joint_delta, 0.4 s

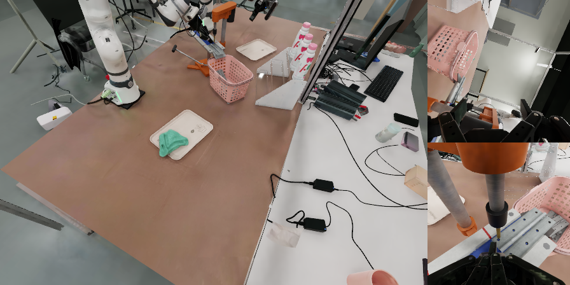R joints 55 3 10 -135 -76 147 111, 308 -15 215, 67 22 -71, 31 -95 0, 0. L joints -1 9 -6 -130 -94 95 29, 499 207 353, 1 -100 0, 34 1 94, 88. Camera 845 -1154 858, -22 54 -81, 90 44 5

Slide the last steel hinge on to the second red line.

R499499499500497503498499
